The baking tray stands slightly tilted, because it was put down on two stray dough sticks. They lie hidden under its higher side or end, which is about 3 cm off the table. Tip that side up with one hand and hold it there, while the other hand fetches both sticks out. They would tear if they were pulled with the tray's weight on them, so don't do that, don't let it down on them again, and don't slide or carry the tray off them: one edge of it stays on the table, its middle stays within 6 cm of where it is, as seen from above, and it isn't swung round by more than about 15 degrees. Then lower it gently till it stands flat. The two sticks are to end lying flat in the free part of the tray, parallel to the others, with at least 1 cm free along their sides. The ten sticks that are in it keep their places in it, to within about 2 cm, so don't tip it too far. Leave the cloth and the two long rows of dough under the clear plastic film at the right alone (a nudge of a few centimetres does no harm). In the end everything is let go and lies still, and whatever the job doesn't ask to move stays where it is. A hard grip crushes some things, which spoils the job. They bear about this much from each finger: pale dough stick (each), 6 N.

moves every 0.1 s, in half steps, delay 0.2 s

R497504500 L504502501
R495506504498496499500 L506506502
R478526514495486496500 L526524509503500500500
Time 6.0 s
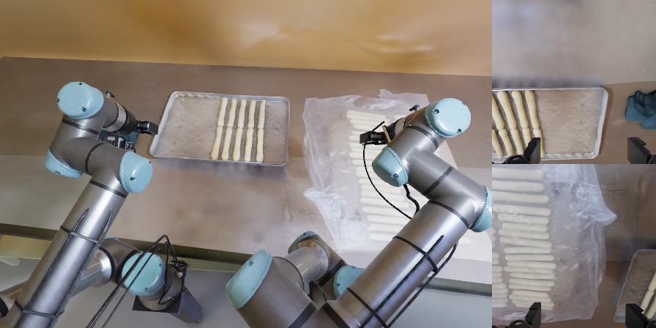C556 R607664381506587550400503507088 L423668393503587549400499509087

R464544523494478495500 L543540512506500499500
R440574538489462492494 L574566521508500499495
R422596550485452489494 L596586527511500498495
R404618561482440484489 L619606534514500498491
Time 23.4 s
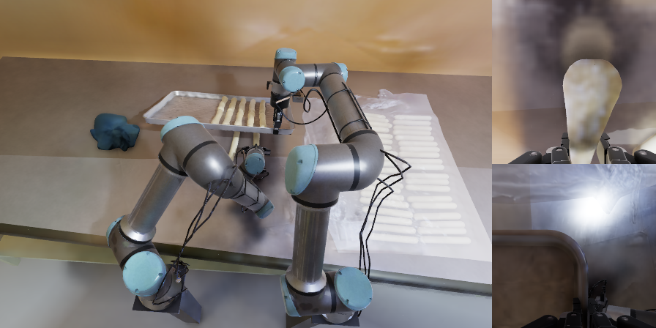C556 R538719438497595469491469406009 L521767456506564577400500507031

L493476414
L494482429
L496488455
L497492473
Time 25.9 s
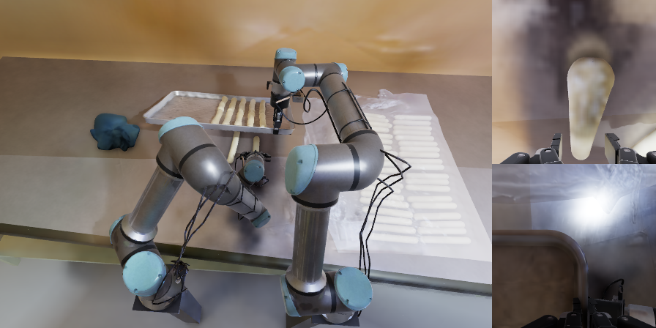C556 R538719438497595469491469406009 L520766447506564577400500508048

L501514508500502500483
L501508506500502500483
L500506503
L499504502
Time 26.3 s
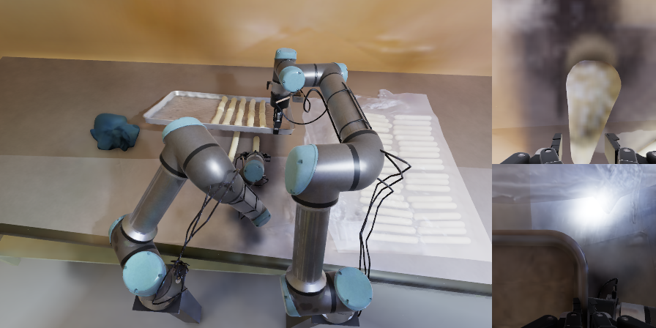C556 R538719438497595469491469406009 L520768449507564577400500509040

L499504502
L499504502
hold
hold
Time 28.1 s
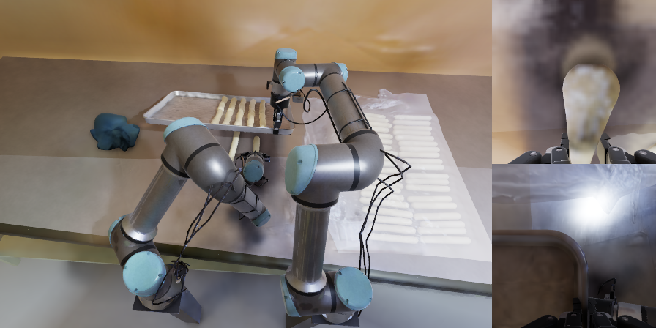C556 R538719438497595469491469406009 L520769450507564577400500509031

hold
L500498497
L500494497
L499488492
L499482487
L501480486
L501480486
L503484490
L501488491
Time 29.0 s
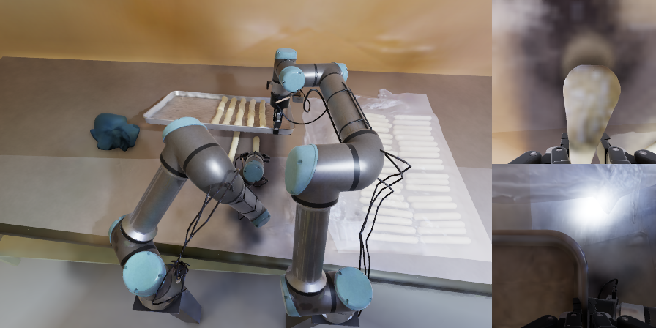C556 R538719438497595469491469406009 L520769449507564576400500509031

L502490497
L502492497
L503492500
L503494500
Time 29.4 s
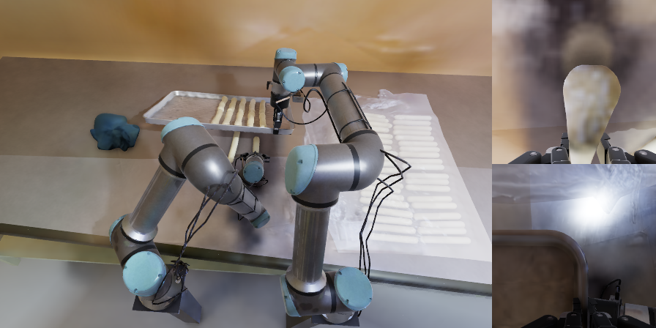C556 R538719438497595469491469406009 L520768447507564576400500509031

L503494500
L503496500
hold
hold
hold
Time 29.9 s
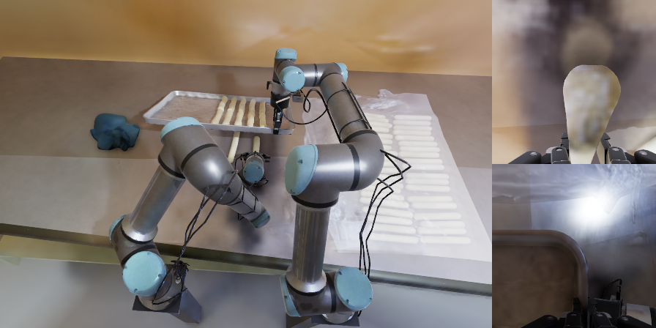C556 R538719438497595469491469406009 L520767447507564577400500509031

hold
L498500496
L497498493
L497494480
L496488468
L489478440
L482470416497500500500
R498504499503500500492 L465458384493500500500
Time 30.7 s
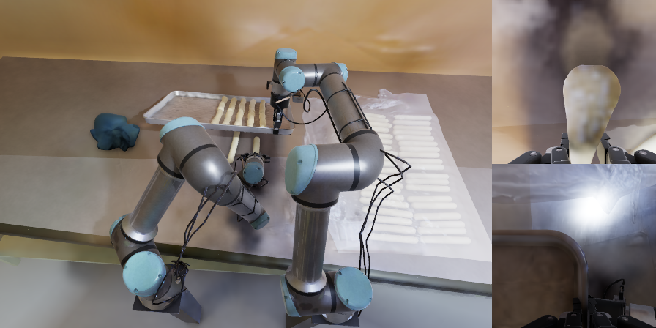C556 R538719438497595469491469406009 L520766445507564577400500509031

R500508497 L449450362490500500500
R499518492506500499492 L430442341486500502500
R498524486508500499492 L415436328483500503500
R497534480511500498492 L404434325480500503500
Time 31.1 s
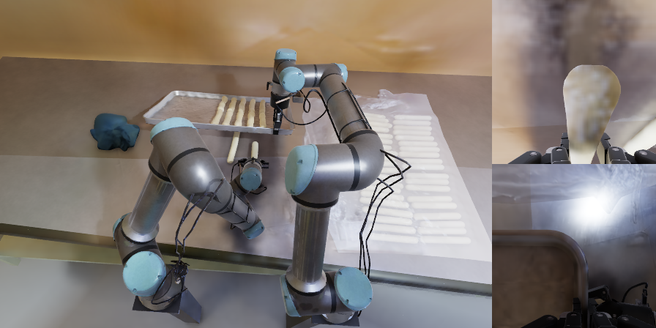C556 R538719438497595469491469405009 L517761432507566575400501509031

R498542476514500498492 L400434324479500502500
R498548476516500499492 L397424339479500502500
R499550474516500499492 L393416354478500504500
R498550476516500499492 L394392397479500502500
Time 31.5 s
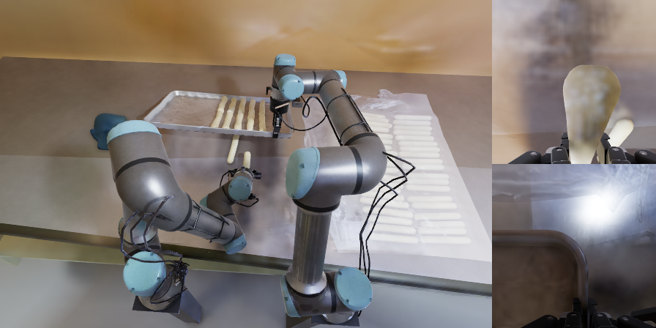C556 R538723436498596473491473404009 L507752412507571570400501509031

R498546479516500499492 L395372434479500502500
R498538482513500499492 L398348478480500503500
R499530484510500500492 L399330513480500503500
R498518489506500499492 L404320537482500502500
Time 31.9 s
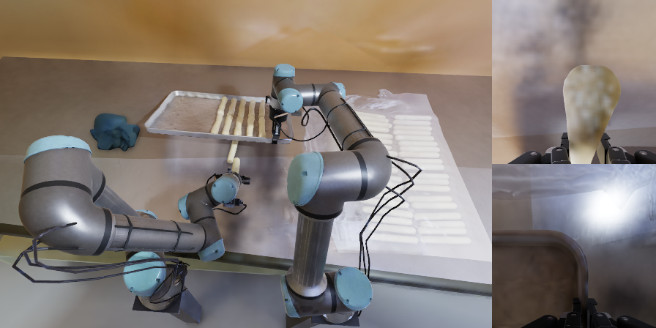C556 R538730434498598479491479403009 L494739398506577563400501509031

R499510494 L408316549482500502500
R498504496 L410330566484500501500
L413346580484502501500
L420392608489502502500
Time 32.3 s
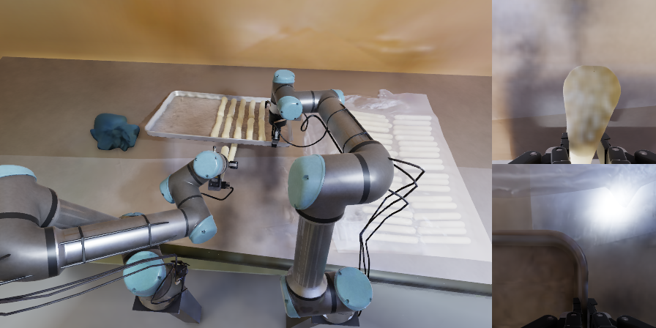C556 R537733432498598482491482402009 L483719401506582557400500509031

L426434634492502501500
L437484656494500501500
L444520674
L449548690
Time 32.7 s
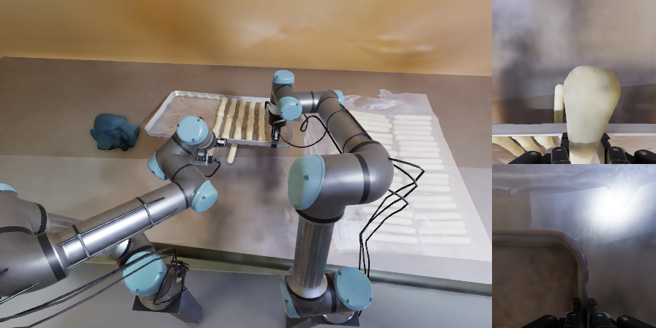C556 R537733432498598482491482402009 L474704413505585553400500509031

L451566701
L451578709
L451584711
L451586711
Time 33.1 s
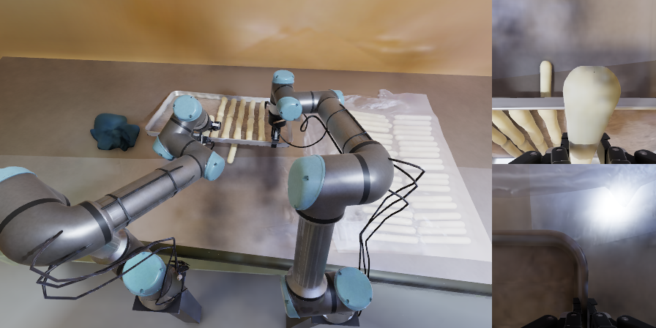C556 R537733432499598482491482402009 L468708435505585552400500509031

L450588710
L453588688
L458590664
L466596619
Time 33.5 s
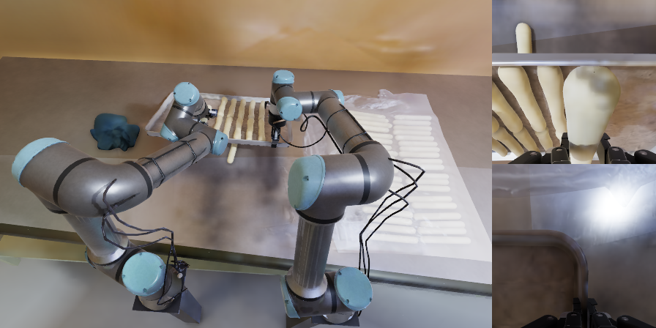C556 R537733432499598482491482402008 L462717460505585552400500509031

L473602579
L480602535
L485602504
L489590487
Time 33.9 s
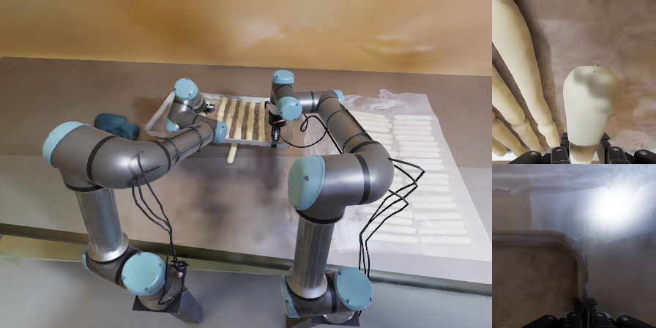C556 R537733432499598482491482402008 L458728476505585552400500509031

L491580479
L494560481
L496544485
L498530489
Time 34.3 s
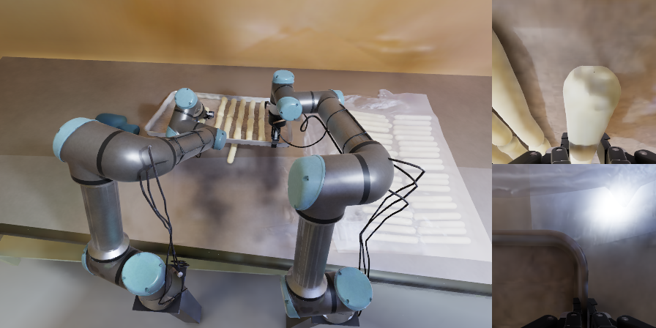C556 R537733432499598482491482402008 L457739476505585552400501509031

L500522493
L501516496
L500512497
L500508497
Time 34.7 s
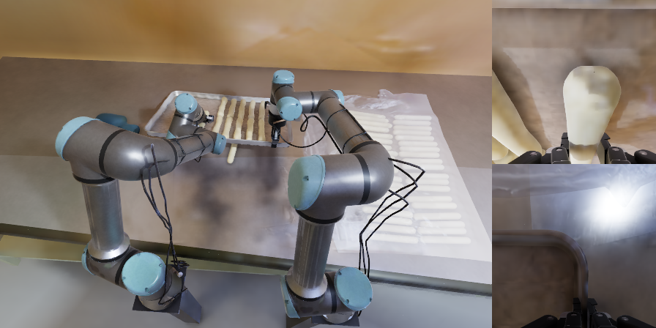C556 R537733432499598482491482402008 L456742475505585552400501509031

L498506499
L498506499
L500504500
hold
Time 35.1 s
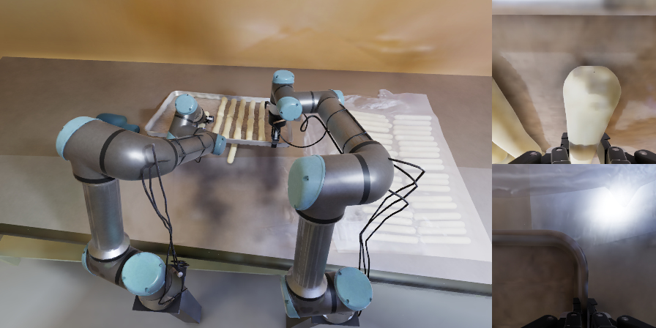C556 R537733432499598482491482402008 L456743474505585552400501509031

hold
hold
hold
hold
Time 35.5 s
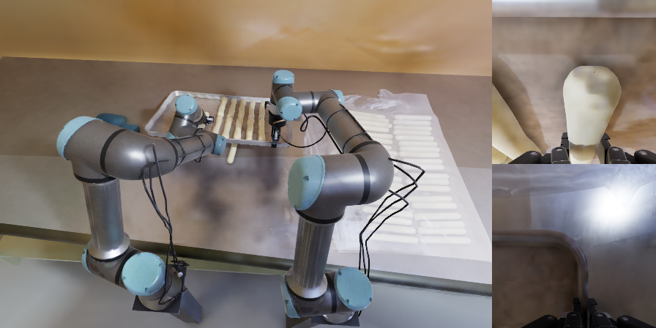C556 R537733432499598482491482402008 L456744474505585552400500509031

L500498500500500500515
L500496500500500500515
L500494503500500500515
L500492503500500500514
L500490503
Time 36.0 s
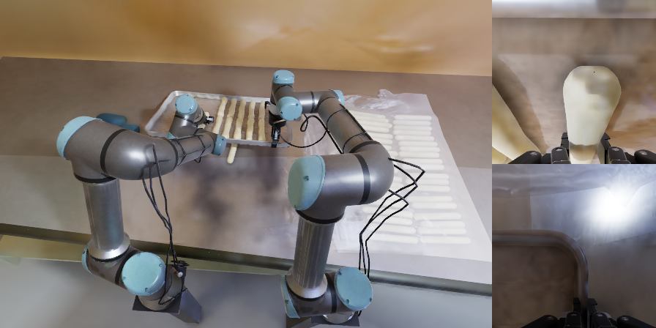C556 R537733432499598482491482402009 L456744474505585552400500509038

L499486502
L500468497
L501450496
L503426482
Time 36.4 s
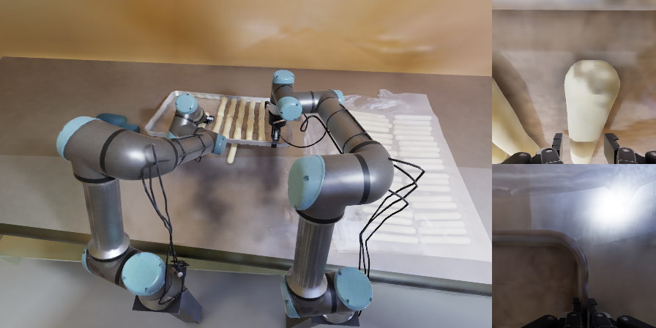C556 R537733432499598482491482402009 L456743474505586551400500509046

L506406467
L515392432504502501500
L520384401507502500500
L527388367508502499505
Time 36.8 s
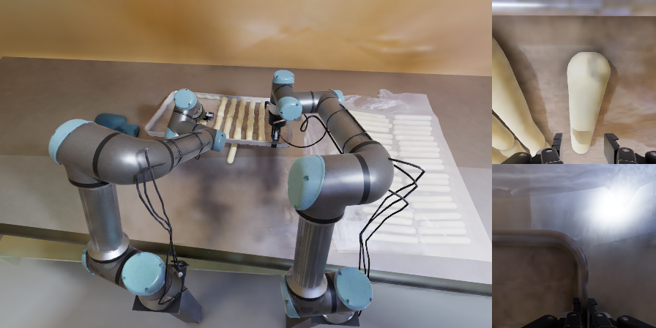C556 R537733432499598482491482402009 L457735473505586552400500509046

L532394343511502498505
L535402325511502498507
L537408315513504499507
R502496501 L543438324514504498500
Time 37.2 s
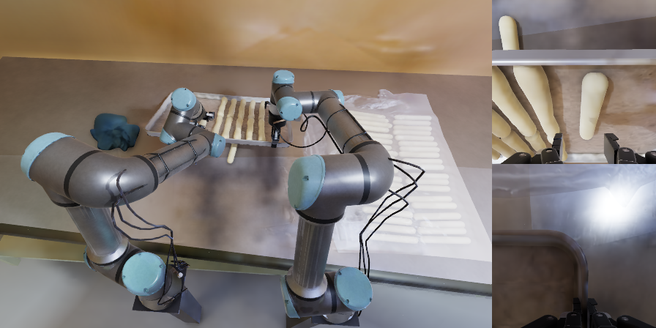C556 R537733432499598482491482402009 L460721459506584554401500510048

R502490504 L547466339517504497500
R501478508494500501492 L558522364520504497500
R502468514492500501492 L568568389522506496500
R503458517487500501492 L576612415525506496500
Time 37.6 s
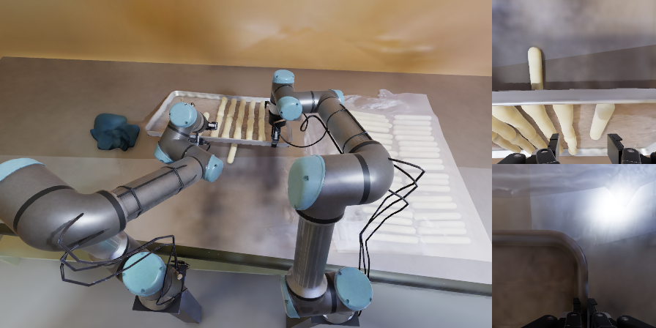C556 R537732432499598482491482402008 L465713438507580559401500512053

R503450520486500502492 L582642431525506496500
R502448521484500501492 L581658445525506496500
R502448521484500501492 L582664455525506496500
R502456518487500501492 L574656482522506496500
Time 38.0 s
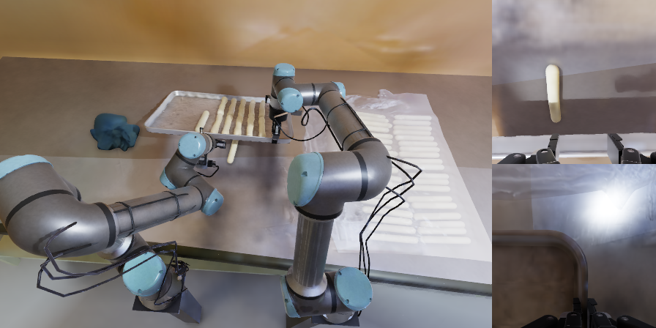C556 R538727434498598478491478403008 L475724426510574567401501514053

R501466516489500502492 L570648506521506498500
R502478511492500501492 L557624544516504499500
R501486506 L549604575511502498500
R500494503 L539586610508502499500
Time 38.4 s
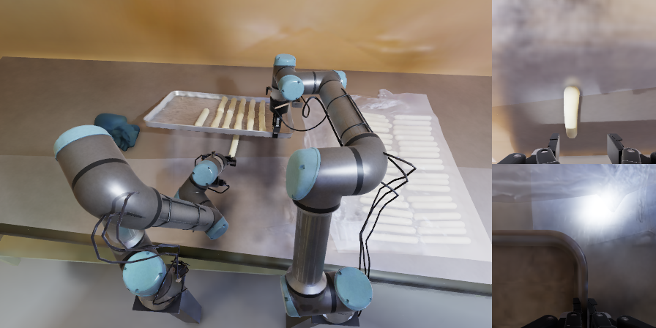C556 R538722437498596473491472404008 L485743424513567573401500517053

L535572636
L529564644
L526556645
L521548628
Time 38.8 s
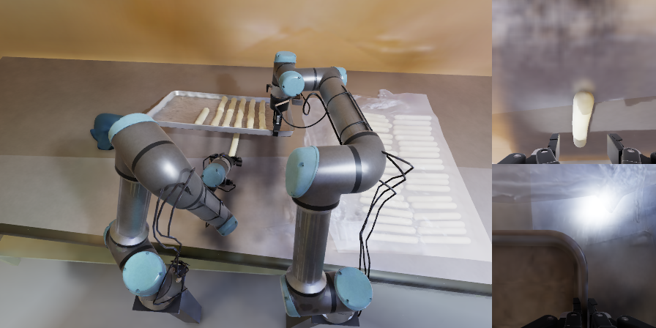C556 R538721437497596471491471405008 L490754436514564576402500518053

L517540613
L512530583
L508522557
L504514535
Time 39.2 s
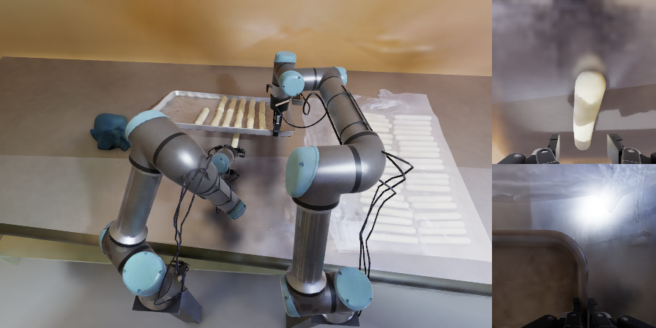C556 R538721437497596471491470405009 L493760452514564576402500518053

L502508518
L500504510
L499504504
hold
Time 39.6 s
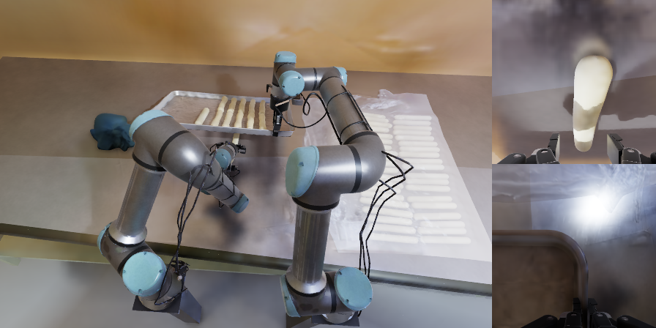C556 R538721437497596471491470405009 L494762457514563576402500518053

hold
hold
hold
hold
hold
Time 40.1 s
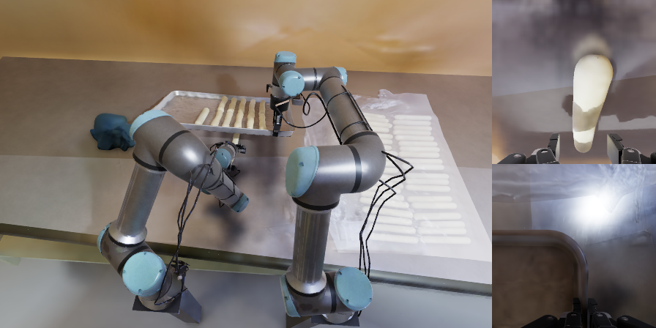C556 R538721437497596471491470405009 L494763457514564576402500518053

hold
L499502502
L499506504
L497518515500502500500
L498528523
L499536529
L501538530
L501532526
L502526518
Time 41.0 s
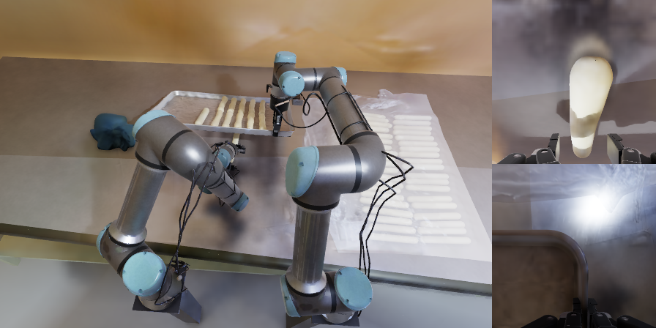C556 R538721437497596471491470405009 L494765460514564576402500518053

L502516511500500500478
L503510507500500500478
L502504504500500500478
hold
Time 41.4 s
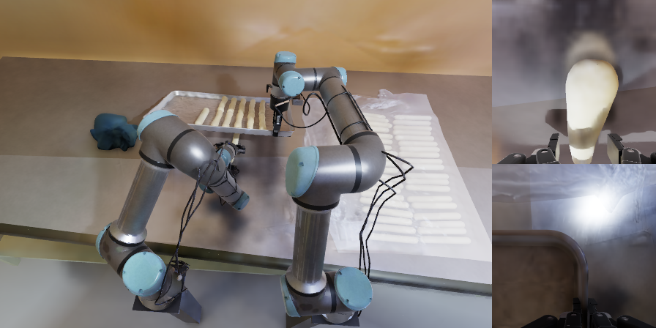C556 R538721437497596471491470405009 L494769462515564576402500519053

L500500500500500500494
hold
hold
hold
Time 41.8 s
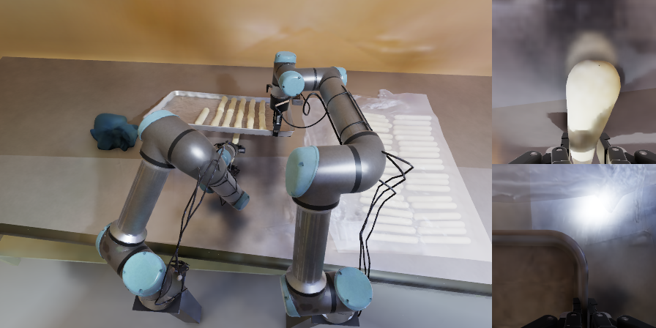C556 R538721437497596471491470405009 L494769462515564576402500519031

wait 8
L502500501500502500506
L502500501500504500506
L502500501500504500506
L502500501500504500505
L502500501500502500493
L502500501500502500493
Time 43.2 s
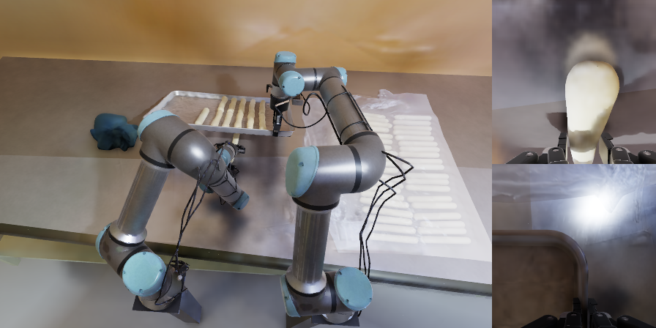C556 R538721437497596471491470405009 L494769462515564576402500520037

L500500500500500500493
hold
hold
hold
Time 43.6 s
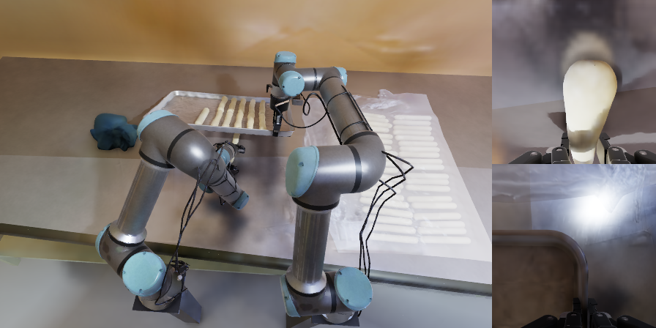C556 R538721437497596471491470405009 L494769462516564575402500521031

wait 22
L500500503500500500506
L500500503500500500506
L500500503500500500506
L500500500500500500506
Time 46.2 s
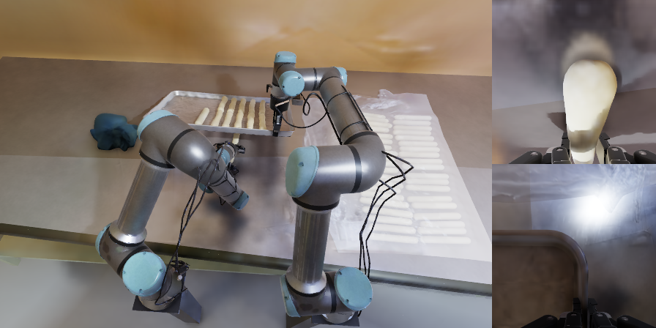C556 R538721437497596471491470405009 L494769462516564575402500520030

L500498503
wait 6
L498500499500500500494
L498500499500500500494
L498500499500500500494
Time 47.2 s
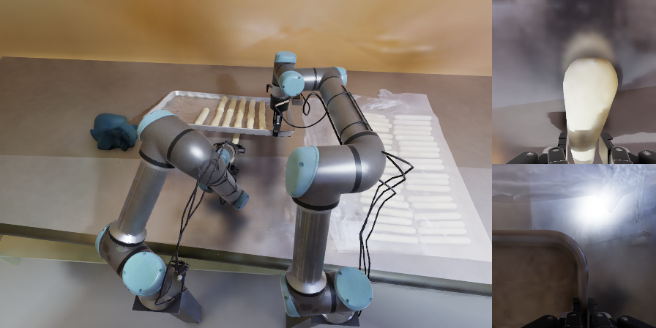C556 R538721437497596471491470405009 L494769463516564575402500520036

hold
hold
hold
hold
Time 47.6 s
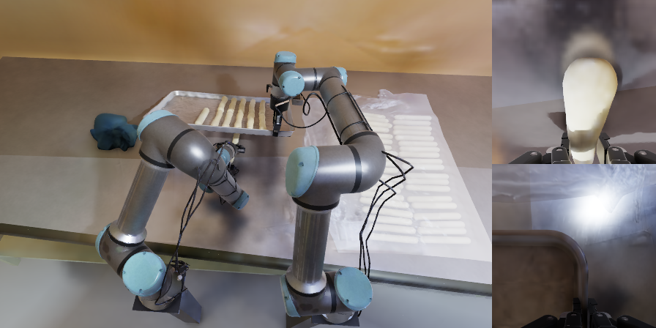C556 R538721437497596471491470405009 L494769463516564575402500520031

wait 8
L501498498
L501498496
L499490484
L496482475
L493476455
L491470441
L489470430
L487474422
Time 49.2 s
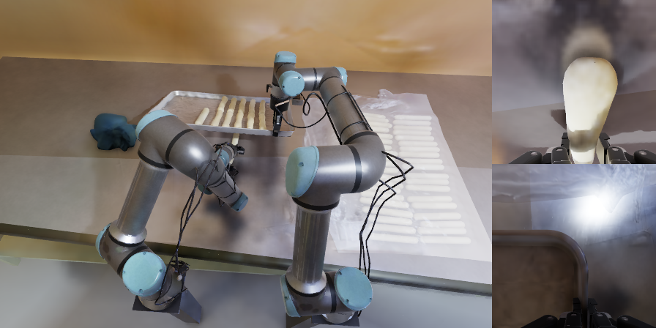C556 R538721437497596471491470405009 L493768459516564575402500521031

L490480436
L492484450
L496488468
L500492483
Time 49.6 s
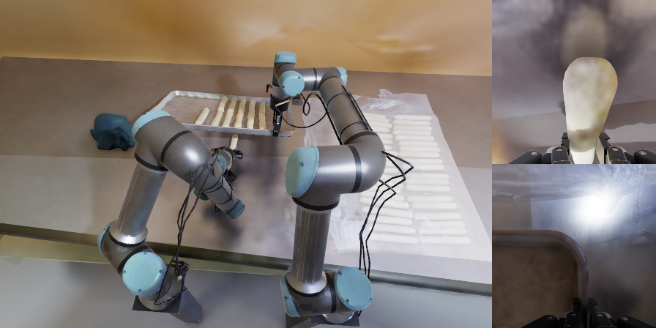C556 R538721437497596471491470405009 L491765451516564575402500521031

L501494491
L502494497
L503494500
L503494500
